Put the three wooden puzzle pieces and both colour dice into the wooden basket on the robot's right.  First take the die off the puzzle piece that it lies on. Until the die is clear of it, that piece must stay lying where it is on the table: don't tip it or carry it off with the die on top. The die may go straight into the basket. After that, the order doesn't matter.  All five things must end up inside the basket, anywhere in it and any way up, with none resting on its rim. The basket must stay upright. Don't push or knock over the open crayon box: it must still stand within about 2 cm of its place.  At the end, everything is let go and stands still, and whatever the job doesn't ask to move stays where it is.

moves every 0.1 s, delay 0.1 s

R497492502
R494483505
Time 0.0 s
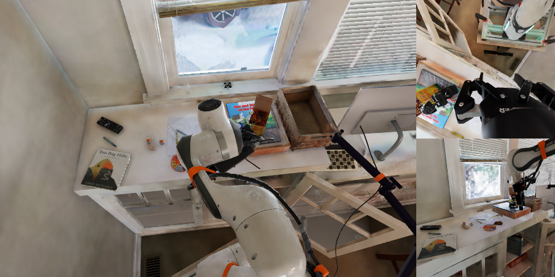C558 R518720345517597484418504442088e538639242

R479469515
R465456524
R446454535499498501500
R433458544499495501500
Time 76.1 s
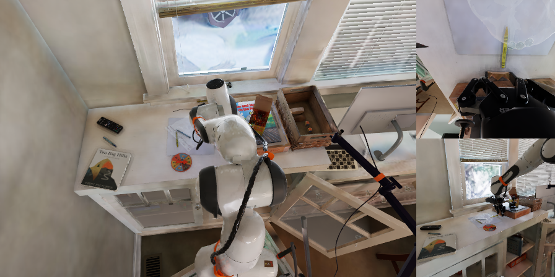C558 R523754414516599500496501600064e523642303

R501500496
R500500498
hold
hold
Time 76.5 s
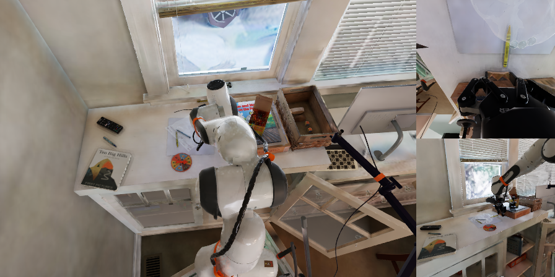C558 R523754413516599500497501600064e523642302

hold
R498492500
R497483500
R497461501
R497441500
R499421501
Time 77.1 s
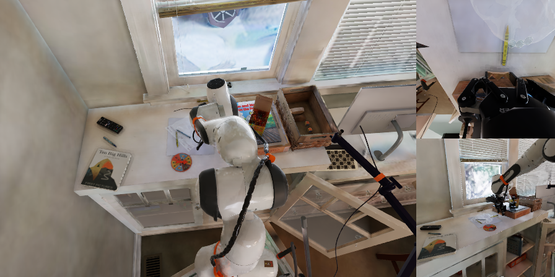C558 R524748413517599501497500600064e523640299

R500410502
R503406502498498502490
R506408503498498503490
R512411504497498504490
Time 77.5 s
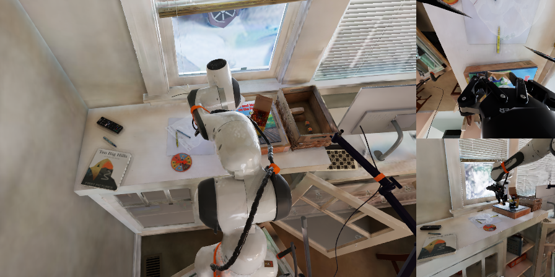C558 R526721413518598502497498600064e523638293

R518414506497497505490
R526418508496497507490
R532421509496496508490
R543430511496496508490
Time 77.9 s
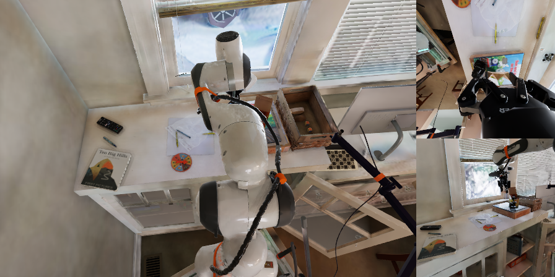C558 R534696412516599502496499600064e525638292

R552439513495495509490
R563457515495495509490
R571472517495494510490
R576492517496494509490
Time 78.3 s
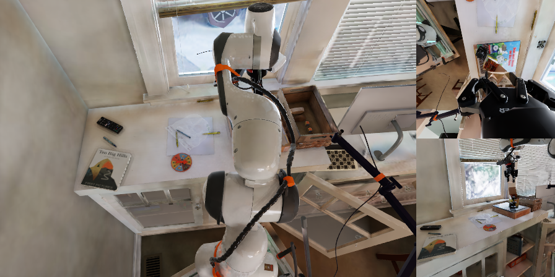C558 R554679413510600500494501600064e529640298

R578505516496494509490
R574522514496494509490
R570533513497494509490
R564545513498495508490
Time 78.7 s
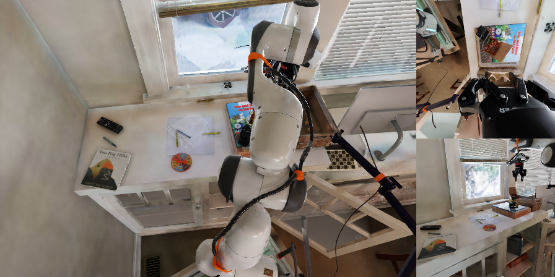C558 R579683415504600497490503599064e538646308

R560552513498495507490
R556558515500496505490
R553561516501496504490
R549566516501497503490
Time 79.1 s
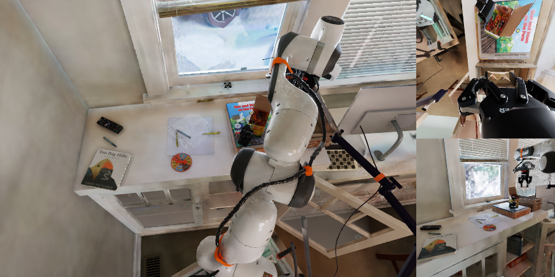C558 R599700416500600495489505599064e546652314

R546570513501497503490e518524521
R541574511501497503490
R538576510501497502490
R528573509501497502490
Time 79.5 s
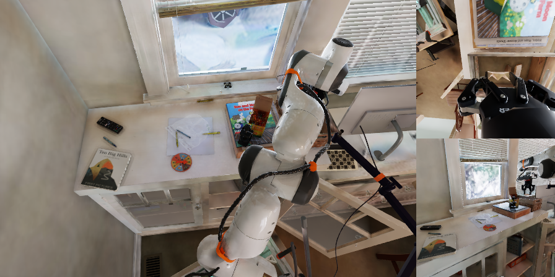C558 R614722418499600495488505599064e551658319

R520569509501498502490
R512559507501498502490
R507550506501498502490
R502536505502498502490
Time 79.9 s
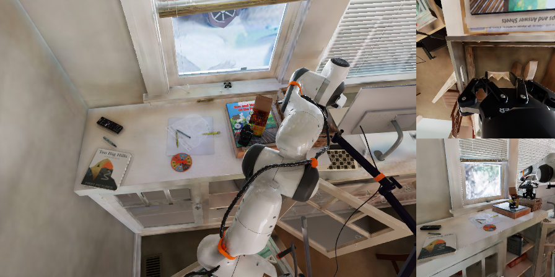C558 R620741419499600494488506599064e554663322

R499525505502498502490
R497517504502498502490
R496513504502498502490
R496511505502498503490
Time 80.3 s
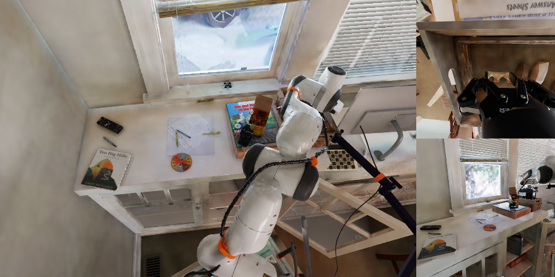C558 R621748419500600494488506599064e554664323

R495510505501498503490
R495509505501498503490
R496509505502498502490
R496509506502498502514
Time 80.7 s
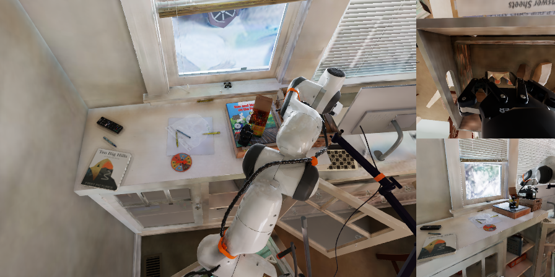C558 R621749418499600494488506599064e554664323

R496508505501498502514
R495505505501498502514
R496504506501498502507
R496503506501498502500
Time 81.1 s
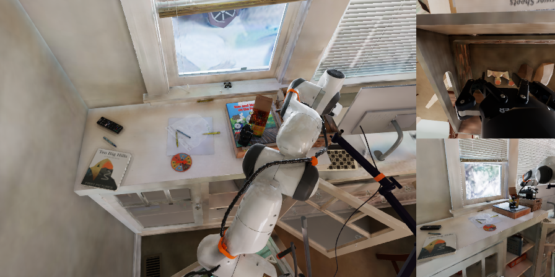C558 R621750418499600494488506599078e554664323

R496503506501498502500
R496503506501498502500
R496503506501498502500
R496503506501498502500
R496503506501498502500
R497503505
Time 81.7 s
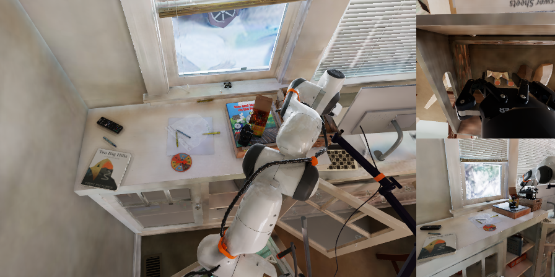C558 R620751419498600495487505599078e554664323

R499502504
R499501504
R500501504
R500501504
R500501504
R500500504
R500500504
R500500503
R501500503
R501500503
R501500503
R501490504
R501481504
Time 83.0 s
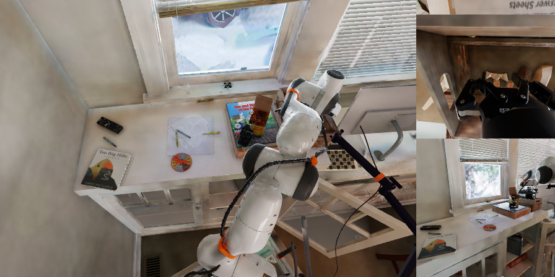C558 R620751419498600495486504599078e554664324

R501458504
R500438502500500500500
R500425500501500499500
R500419497502501498500
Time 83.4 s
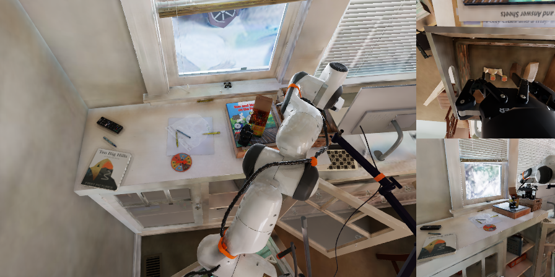C558 R620738422499600498485502599078e554664323

R499427494
R499438493500501499500
R500456493
R501470493
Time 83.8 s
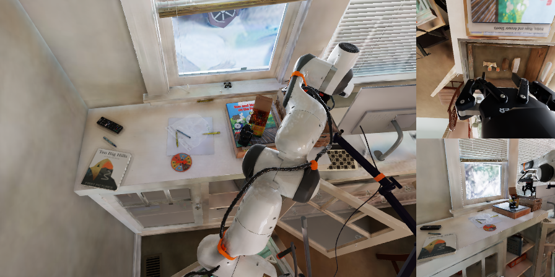C558 R619717422500600501484499599078e554661321

R502484494
R503493494498502500500
R503498495498502500500
R503501495498502500500
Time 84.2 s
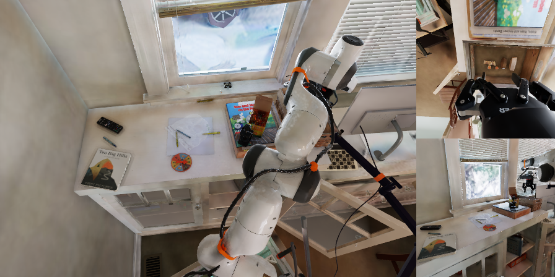C558 R618713422501600501484499599078e554661321

R503500495498502500500
R503500495498502500500
R503499495498502500500
R503499495498502500500
R503499495498502500500
R503499495498502500500
R503499495498502500500
R503498496
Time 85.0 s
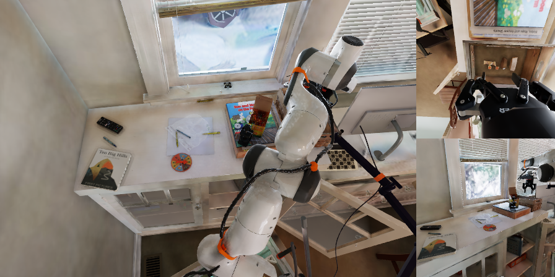C558 R619714422500600501484499599078e554662321

R502499497
R501499499
hold
hold
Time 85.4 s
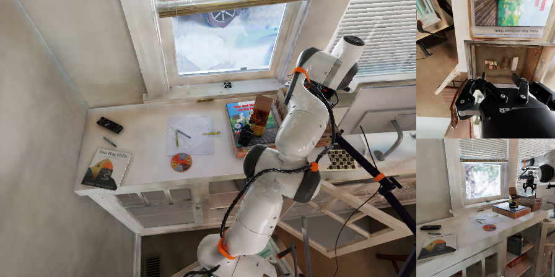C558 R619713421500600500485500599078e555662322

hold
hold
hold
hold
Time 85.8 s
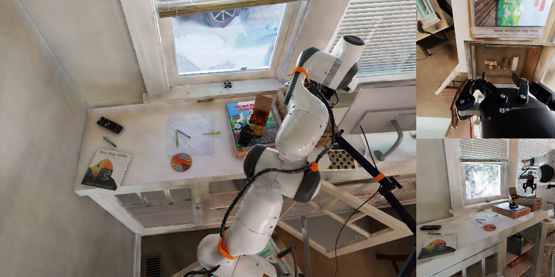C558 R619713421500600500485500599078e555662322

hold
hold
hold
hold
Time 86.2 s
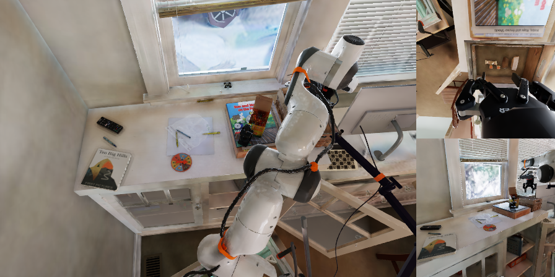C558 R619713421500600499486501599078e555663322

hold
hold
hold
hold
